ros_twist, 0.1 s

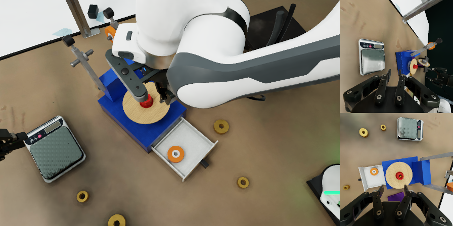R 450 -97 243, 14 7 -99, 97 21 15, 68. L 472 269 220, 26 -70 -66, 10 -66 74, 30. Camera 136 4 788, 39 -18 -90, -42 -91 0

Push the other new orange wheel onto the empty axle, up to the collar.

right_twist: {linear: {x: -0.105, y: -0.036, z: -0.087}, angular: {x: 0.26, y: 0.18, z: 0.16}}
right_gripper: {position: 0.068}
left_twist: {linear: {x: 0.000, y: 0.000, z: 0.000}, angular: {x: 0.00, y: 0.00, z: 0.00}}
left_gripper: {position: 0.030}
